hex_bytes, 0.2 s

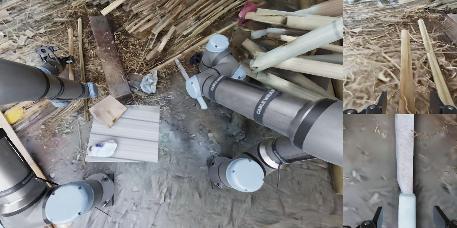R 199 694 423, 0 100 -1, 90 0 43, 69. L -583 702 594, -21 54 82, 97 0 25, 60. Camera 765, 6 94 34, 100 -7 0

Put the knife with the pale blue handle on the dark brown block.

7EC80289680080080034980080080080080080050D
